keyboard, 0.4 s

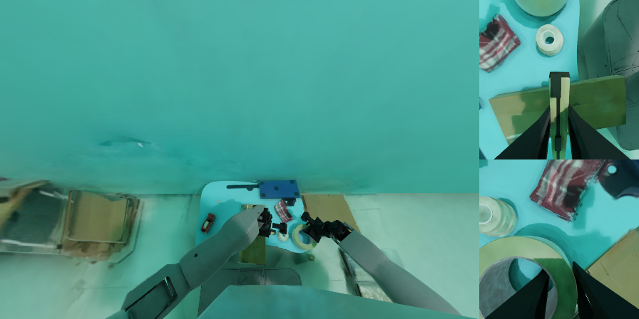R 365 896 201, -32 91 26, 65 0 76, 31. L 129 825 179, 22 97 -6, -26 0 -97, 22. Base. Camera 932, 0 80 60, 100 0 0

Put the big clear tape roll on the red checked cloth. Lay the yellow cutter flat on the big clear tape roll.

R> d3 f9 w3 x31 L> d2 f1 s3 x22
